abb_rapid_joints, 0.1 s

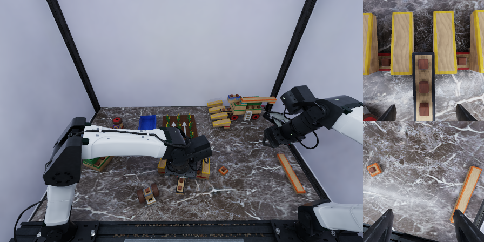R joints 19 64 64 -66 1 1, 241 -328 200, 40 11 -91, 27 -96 0, 63. L joints -74 118 96 -59 -18 -62, 185 7 90, 34 -5 -94, -14 -99 1, 65. Camera -179 3 660, 76 1 -65, 0 -100 -1
T_ROB_R: MoveAbsJ [19.0,64.0,64.4,-65.9,0.7,0.6], vmax, fine, tool0;
T_ROB_R: g_MoveTo 63.1;
T_ROB_L: MoveAbsJ [-73.6,118.0,96.5,-59.5,-18.1,-61.9], vmax, fine, tool0;
T_ROB_L: g_MoveTo 65.0;

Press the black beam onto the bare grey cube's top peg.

T_ROB_R: g_MoveTo 64.0;
T_ROB_L: MoveAbsJ [-72.1,119.6,92.2,-53.4,-17.3,-59.9], vmax, fine, tool0;
T_ROB_L: g_MoveTo 65.8;
